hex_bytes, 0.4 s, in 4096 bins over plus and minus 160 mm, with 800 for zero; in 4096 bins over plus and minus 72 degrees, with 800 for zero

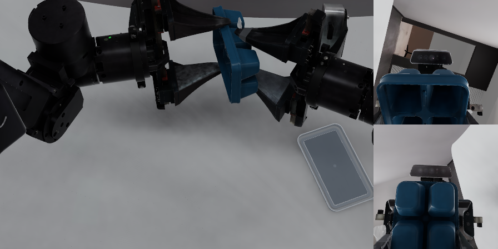R 68 527 325, -86 17 48, 4 96 -27, 54. L 39 532 340, 99 0 16, -5 -96 29, 64. Camera 684, 0 91 41, 100 0 0

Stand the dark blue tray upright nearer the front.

8087F57E48058047F50008087FD7EE8008008006A5
